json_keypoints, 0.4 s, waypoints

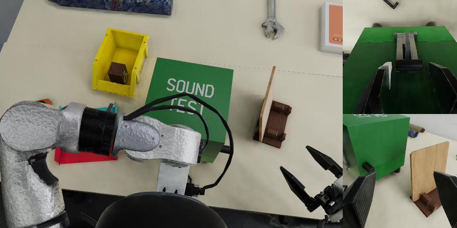R 225 -231 180, 76 64 -15, 65 -76 6, 60. L 233 0 156, 25 -1 -97, 9 100 1, 39. Camera 81 -3 683, 40 4 -92, 11 -99 0
{"right": {"points": [134.4, -307.2, 198.1, 199.1, -200.5, 177.4, 251.1, -261.1, 182.4]}, "left": {"points": [203.9, 1.8, 272.4, 236.0, 29.6, 156.3, 230.9, -29.1, 155.8]}}

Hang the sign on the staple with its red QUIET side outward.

{"right": {"points": [142.0, -265.6, 222.3, 149.5, -143.1, 179.5, 236.5, -176.7, 214.8]}, "left": {"points": [198.4, 1.9, 301.2, 231.4, 29.8, 185.3, 226.2, -29.8, 185.0]}}
